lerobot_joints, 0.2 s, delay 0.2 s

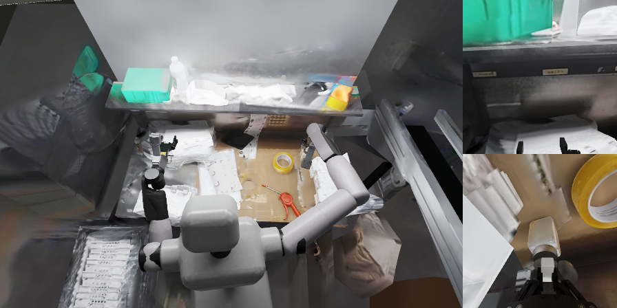R joints 95 64 -110 -68 -38 -45 45, 521 -492 116, 31 -15 -94, 47 88 1, 12. L joints -10 10 -1 -115 -7 51 -8, 573 222 251, 95 -14 -29, -15 -99 -2, 58. Camera -150 -37 1337, 48 -3 -88, -10 -99 -2
{"right_j1.pos": 94.5, "right_j2.pos": 63.7, "right_j3.pos": -110.4, "right_j4.pos": -68.4, "right_j5.pos": -38.1, "right_j6.pos": -45.2, "right_j7.pos": 45.3, "right_grip.pos": 18, "left_j1.pos": -10.1, "left_j2.pos": 9.6, "left_j3.pos": -0.5, "left_j4.pos": -115.3, "left_j5.pos": -7.1, "left_j6.pos": 51.5, "left_j7.pos": -8.2, "left_grip.pos": 82}

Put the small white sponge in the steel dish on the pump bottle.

{"right_j1.pos": 95.5, "right_j2.pos": 64.6, "right_j3.pos": -110.2, "right_j4.pos": -69.9, "right_j5.pos": -37.2, "right_j6.pos": -45.6, "right_j7.pos": 47.0, "right_grip.pos": 36, "left_j1.pos": -13.8, "left_j2.pos": 10.4, "left_j3.pos": 2.6, "left_j4.pos": -115.6, "left_j5.pos": -10.3, "left_j6.pos": 66.0, "left_j7.pos": -9.9, "left_grip.pos": 45}
